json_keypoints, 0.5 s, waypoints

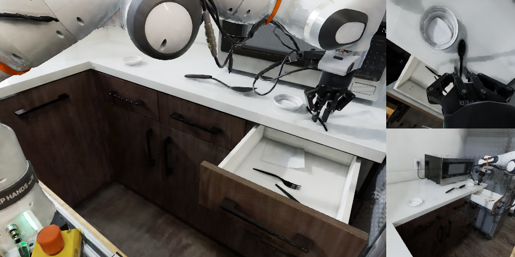R 695 -407 18, 6 5 -100, 64 -77 0, 25. Camera -54 -506 398, 67 51 -55, 62 -79 1
{"arm": {"points": [687.5, -413.4, 137.8, 680.7, -389.5, 18.2, 709.7, -424.6, 18.2]}}

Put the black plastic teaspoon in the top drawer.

{"arm": {"points": [691.3, -415.6, 131.1, 686.9, -387.6, 12.2, 716.7, -423.2, 11.8]}}
